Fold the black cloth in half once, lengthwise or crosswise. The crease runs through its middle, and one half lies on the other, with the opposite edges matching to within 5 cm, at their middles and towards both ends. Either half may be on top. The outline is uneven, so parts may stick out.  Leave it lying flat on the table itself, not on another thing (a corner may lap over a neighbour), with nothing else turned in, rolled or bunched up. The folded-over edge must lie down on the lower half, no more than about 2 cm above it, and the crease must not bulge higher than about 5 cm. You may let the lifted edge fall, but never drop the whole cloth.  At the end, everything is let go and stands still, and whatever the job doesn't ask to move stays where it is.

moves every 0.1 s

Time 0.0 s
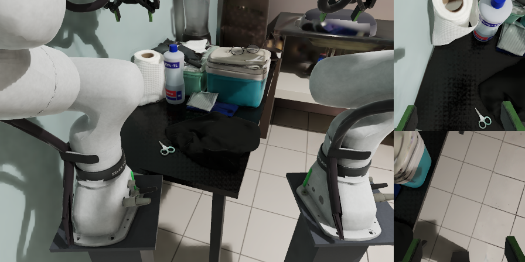C536 R605556473499589545600500503091e594508325 L453555468497589545600501504091e442508320

L506512501499503501500
L511524501497506501500
L520540503495511502494
L526551505494516503494
L532563506492520504489
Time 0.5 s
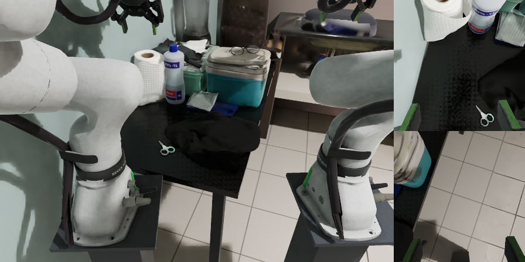C536 R605556473499589545600500503091e594508325 L458566468499591541600504495085e439505324

L535571507491522504495
L535575507490524504489
L535577507489525504494
L534578507488527504488
L533579508487527505494
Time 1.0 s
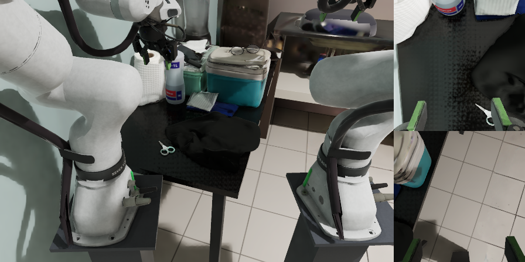C536 R605556473499589545600500503091e594508325 L469593468503595531593508465071e437492343

L530580508486529505487
L528582508485530505493
L524579509485530505487
L521576511485530506493
L516567512487528506489
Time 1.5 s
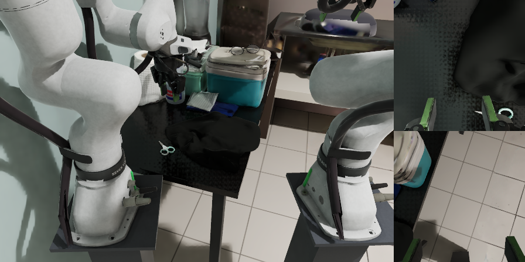C536 R605556473499589545600500503091e594508325 L476619468504599514577506436055e442482374

L512559512488526506494
L508547511491522505492
L505538510493519504500
L502523509496514502500
L501512508498509501500
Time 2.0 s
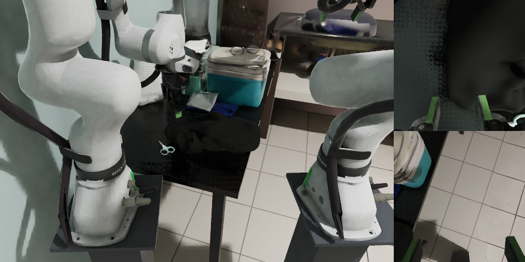C536 R605556473499589545600500503091e594508325 L479637469501600500558499418046e449485399

L500505507500506501500
L500501506501504500500
L499500505501503500500
L499500504501503500500
L499501504
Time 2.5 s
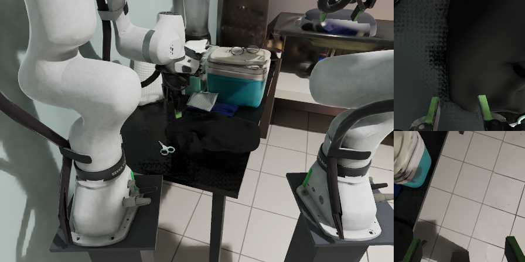C536 R605556473499589545600500503091e594508325 L479637470501600500555500417046e450485401

L500501503
L500501502
hold
hold
hold
hold
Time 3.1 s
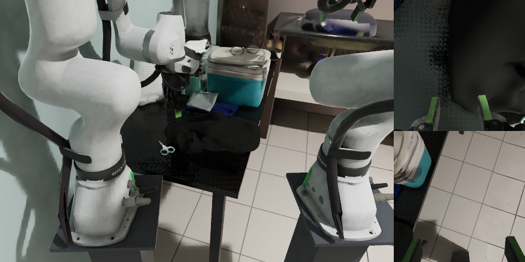C536 R605556473499589545600500503091e594508325 L479637471501600500554500416046e450485401

hold
hold
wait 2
L500508499
L500517498
L499525498
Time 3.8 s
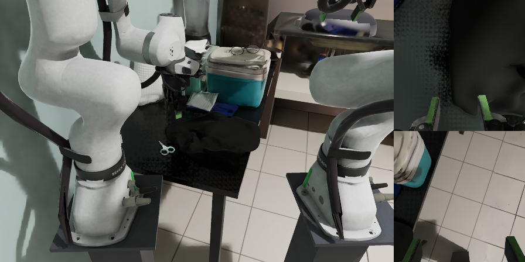C536 R605556473499589545600500503091e594508325 L479639471501600501554500416046e450486404

L499529497
L499528497
L500525498
L501519499
L502515500
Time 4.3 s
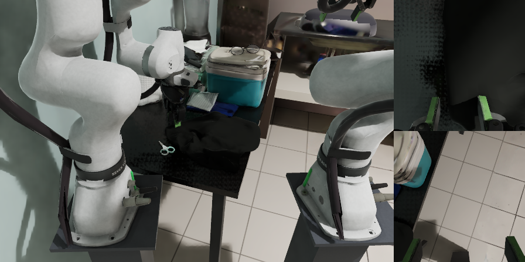C536 R605556473499589545600500503091e594508325 L479649470501600500552500415046e453490412

L502510500500497501500
L502506500500497501500
L502503500500497500500
L502502500500496500500
L502501500500496500460
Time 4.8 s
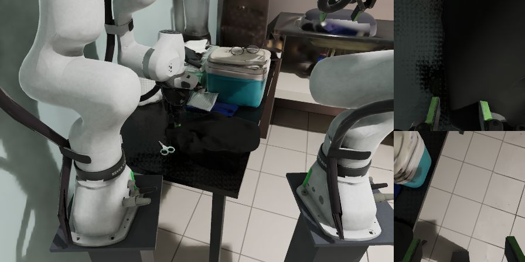C536 R605556473499589545600500503091e594508325 L479651470500600500552500415045e454491415

L502501500500496500460
L502501500500497500460
L500501500500497500471
L501503496499498500486
L503504492499498500492
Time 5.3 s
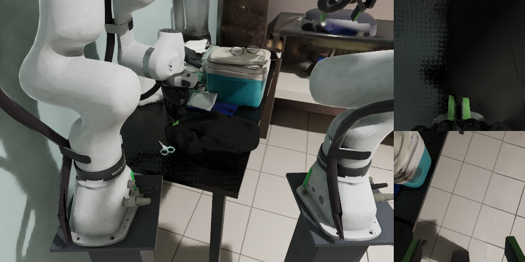C536 R605556473499589545600500503091e594508325 L478650472500600501554501416009e454491415

L503504493499499500492
L502503493499499500492
L501503494
L500503495
L500502495
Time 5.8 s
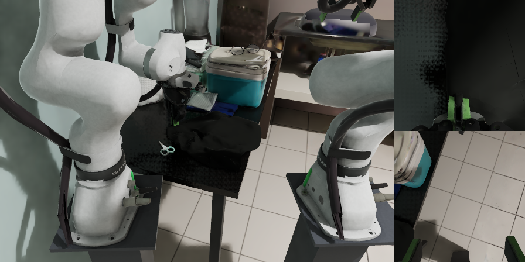C536 R605556473499589545600500503091e594508325 L479650471500600501555500416009e454491415

L499502496
L499502496
L499502496
L499502496
L499502496
L498502497
L498501497
L498501497
L498501497
L498501497
L498501497
L498501497
L498501497
L498501497
L498497497501500503492
L498492497503500505492
L499484496505500509492
L501476495507500512492
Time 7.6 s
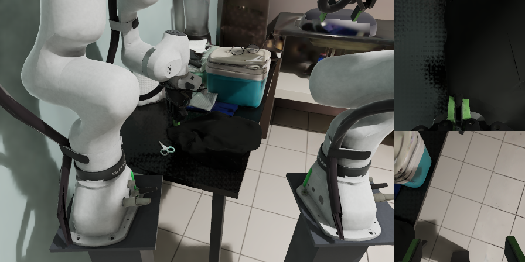C536 R605556473499589545600500503091e594508325 L480651471496600503555504416009e455491414

L504465493508500515492
L506454492508499517492
L511442491508498520492
L516431493510497522492
L523426491509495522492
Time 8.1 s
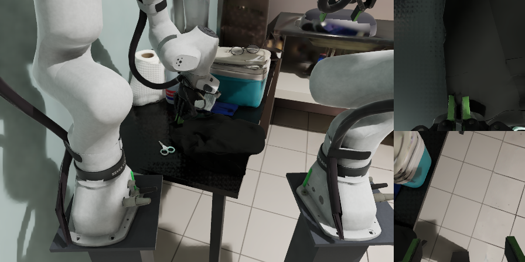C536 R605556473499589545600500503091e594508325 L484640464469595510552525418009e458487403

L530426486508493521492
L537433480507491519492
L542441475504488516492
L547453469502485513492
L550462467501483511492
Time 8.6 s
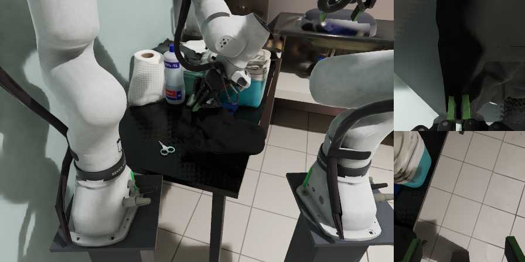C536 R605556473499589545600500503091e594508325 L498621454446583513552545427009e461486395

L553477466501482509492
L556488465501481508492
L556501464502480506492
L556509464503480505492
L554518465504480503492
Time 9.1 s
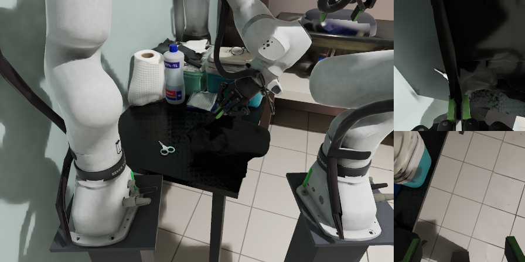C536 R605556473499589545600500503091e594508325 L517622441438578506562554443009e475492399

L552524466505481501492
L546528471506483499492
L541529475507484498492
L534527481507487497492
L530525485507488496492
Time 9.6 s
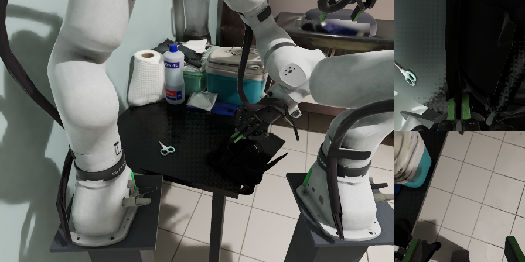C536 R605556473499589545600500503091e594508325 L531637431438578505571559461009e489502403

L524520490506491496492
L520516493505493496492
L516507498503495496492
L514502501501497496492
L512499502500498497492
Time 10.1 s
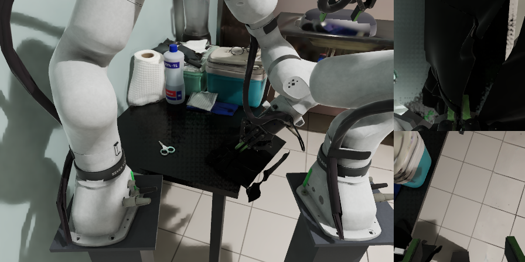C536 R605556473499589545600500503091e594508325 L534644428438579505574560470009e493505403

L511498502500499497492
L511497502500499497492
L511497502499499497492
L510497503499499497492
L510497502499499497492
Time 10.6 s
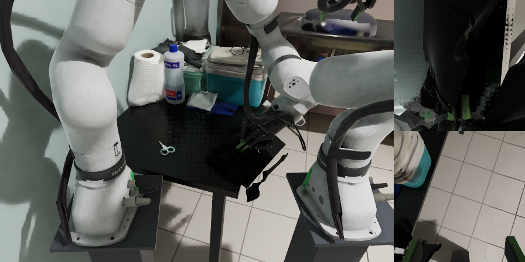C536 R605556473499589545600500503091e594508325 L535643428439579505575560471009e493505403

L508498501
L505498500
L502498499
hold
L498499499
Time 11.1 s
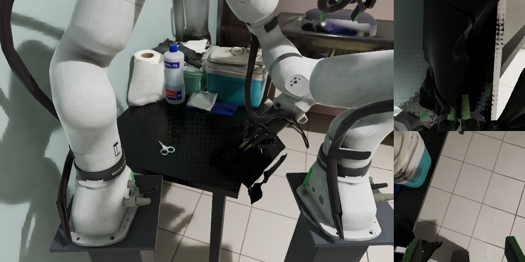C536 R605556473499589545600500503091e594508325 L537643429441581505577558471009e493505403

L497499499
L497499499
L497499499
L497499499
L497499499
L497499499
L497499499
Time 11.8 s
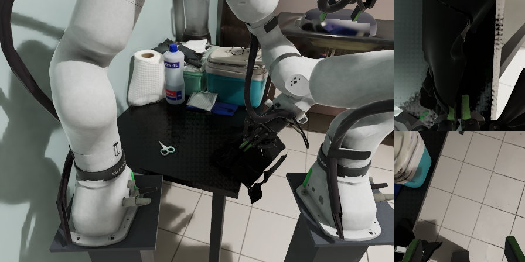C536 R605556473499589545600500503091e594508325 L537643429441581505576557471009e493505403

L497499499500500501528
L497499499500500501528
L497499499500500501528
L497498500500500501516
L498498500
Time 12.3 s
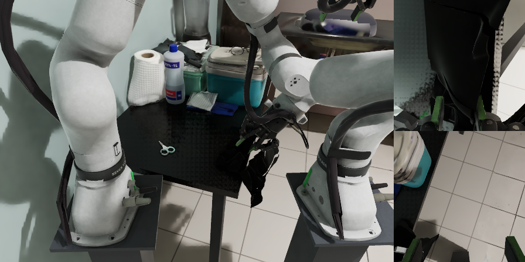C536 R605556473499589545600500503091e594508325 L537643428441581504576558471037e493505403

L498498500
L498498500
L498498500
L499498500
L499498500
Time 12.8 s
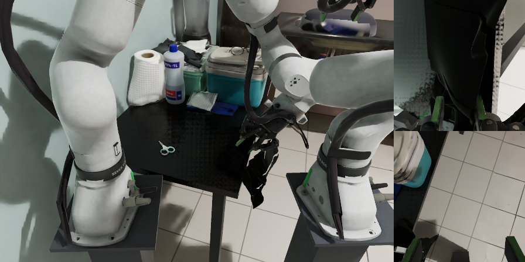C536 R605556473499589545600500503091e594508325 L537643428441581504576558471037e493505403

L499498500
L499498501
L504491500500500495500
L508483500500500490500
L509469500499499483510
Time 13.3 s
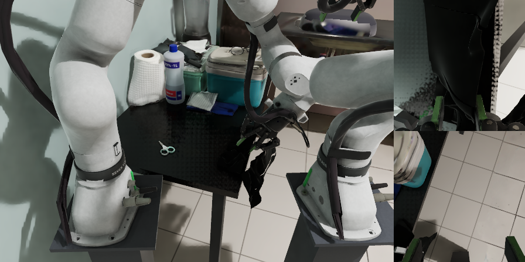C536 R605556473499589545600500503091e594508325 L538642428443582504578555471037e491504402

L507456499499499478510
L497443500499498476515
L489434501499498475505
L483438501499499478508
L480444500500499480500
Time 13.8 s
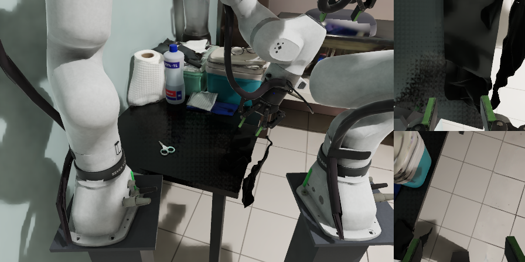C536 R605556473499589545600500503091e594508325 L540626429463593501589535471052e474491396

L484464499501499486500
L490481498501500491500
L496494499501500495500
L501501500500500496500
L503502501500500497500
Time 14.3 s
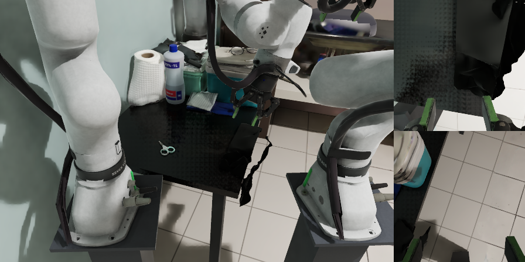C536 R605556473499589545600500503091e594508325 L535616428472596501592527472055e462485389

L504501502500500497500
L503500502
L502499501
hold
hold
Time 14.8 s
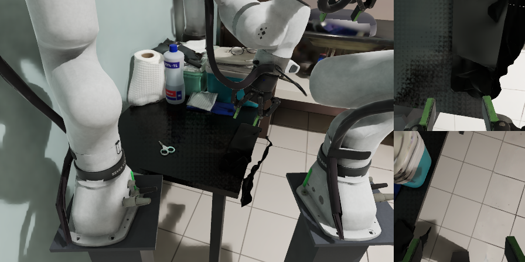C536 R605556473499589545600500503091e594508325 L536617429474597501593525472055e462485389

hold
hold
L501507500501496497495
L503516500501493494495
L503527500501488490490
L503534499501484488494
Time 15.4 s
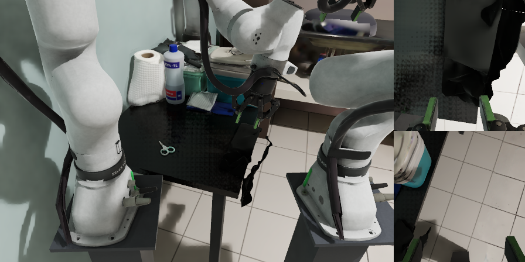C536 R605556473499589545600500503091e594508325 L538621428482598500596517477048e462485390

L503541499501481487488
L504545499501480487493
L504547500501482489490
L504549500500485492500
L504546500500490496500
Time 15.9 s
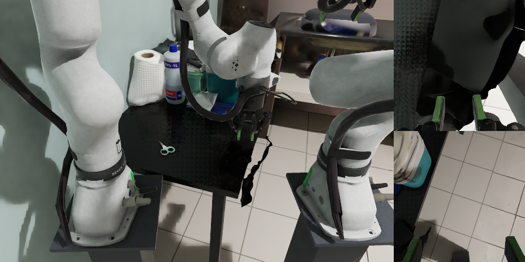C536 R605556473499589545600500503091e594508325 L538635428500600501600500496035e465487393

L505544500499493499500
L506539500499496501500
L506536501500497501500
L506531502
L506527503
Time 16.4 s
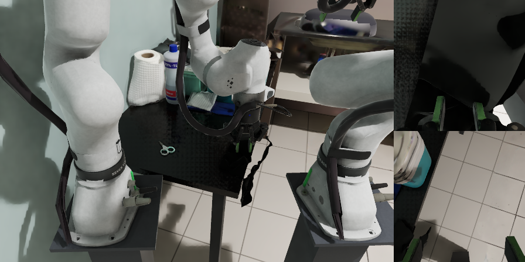C536 R605556473499589545600500503091e594508325 L538645427502600499600498500035e472490399

L506522503
L507518503
L507514502
L507512502
L506511502
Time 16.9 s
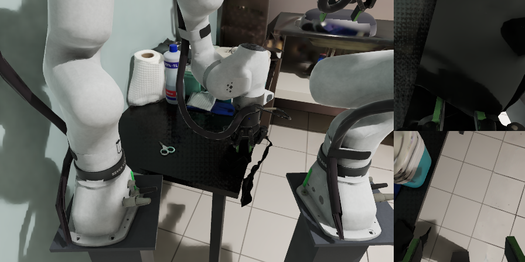C536 R605556473499589545600500503091e594508325 L538648428502600499600498500035e474492400

L506510502
L506510501
L505510501
L504508500
L502505501
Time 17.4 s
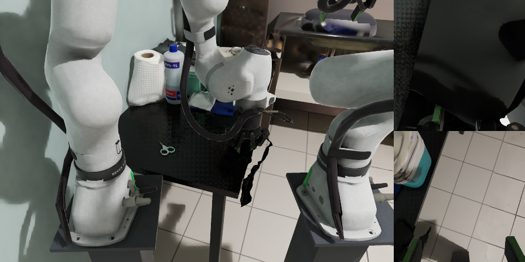C536 R605556473499589545600500503091e594508325 L539650428500600500600500500035e477493401

L501502500
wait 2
L500502500
L500503500
L500503500500500500465
L500503500500500500465
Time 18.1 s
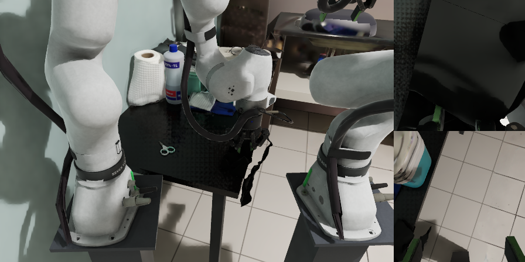C536 R605556473499589545600500503091e594508325 L540650428500600501600500500034e477493401

L500503500500500500466
L496502498499500501481e500500501
L490504499499500502491
L490503499499500502491
L490502499499500502491
L490502499
L490502499
L490502499
L490502499
L490502499
L490502499
L490502499
L490502499
L490502499
L490502499
L490502499
L490502499
L490502499
L490502499
L490502499
L490502499
L490502499
L493493499495500501492
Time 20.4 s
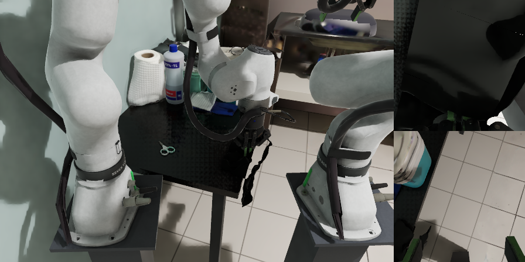C536 R605556473499589545600500503091e594508325 L542649428501600501600499500009e477494402

L496484500491500501492
L494475500486502499492
L493466501483504497492
L491458503482508493492
L489451505482510491492
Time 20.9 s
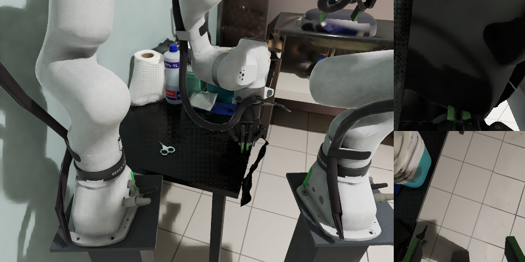C536 R605556473499589545600500503091e594508325 L539645429501598481600499498009e472493405

L483449507483513489492
L479451508485514487492
L477453508487516486492
L477456508489516485491
L478457507492517484492
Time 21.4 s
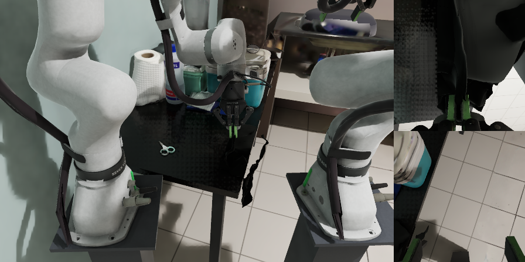C536 R605556473499589545600500503091e594508325 L530635432506592462598487483009e463489404

L479458507495518483492
L482460507498517484492
L483462506500515484492
L486466504502513486492
L487469503503511486492
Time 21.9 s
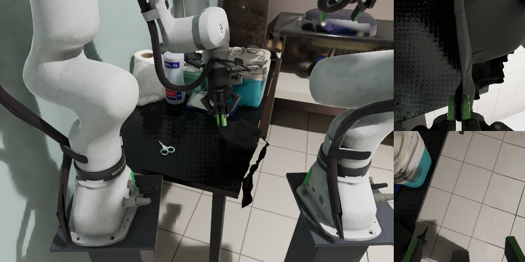C536 R605556473499589545600500503091e594508325 L520626437510588454589471464009e457486401

L492474499503507489491
L497478497503504492492
L501480495502502493492
L504482495502501494492
L504483495502501494491
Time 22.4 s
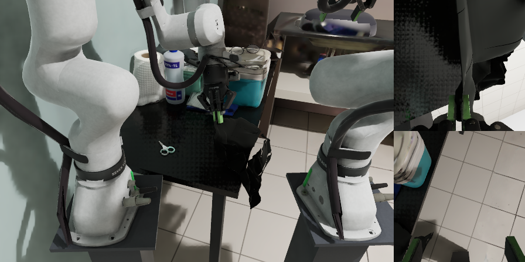C536 R605556473499589545600500503091e594508325 L518624437512588454586468460009e456485398

L504483496502501494492
L503484497502500495492
L502486498502500497492
L501489500
L501494501
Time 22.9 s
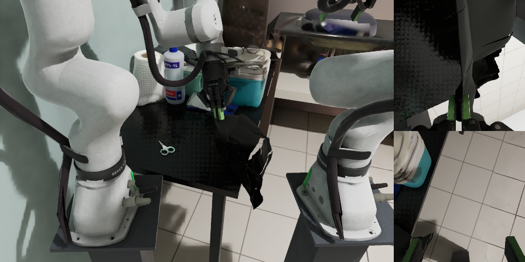C536 R605556473499589545600500503091e594508325 L518620436515588455584465459009e454484394

L502498501
L502502501
L502503501
L502503501
L502503501
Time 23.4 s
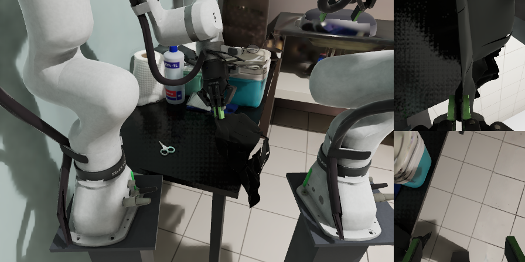C536 R605556473499589545600500503091e594508325 L518619436515588456584465459009e453484393

L502503502
L502503502
L502503502
L502503502
L502503502
L502503502
L502502502
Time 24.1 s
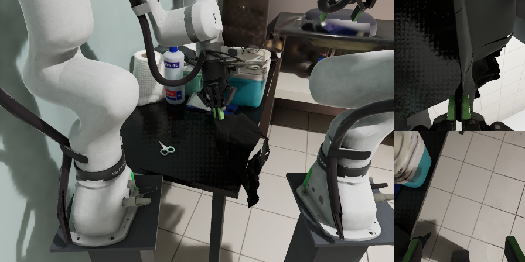C536 R605556473499589545600500503091e594508325 L518620436515588455584465459009e453484393

L502501502
L502500502
L502500502
hold
hold
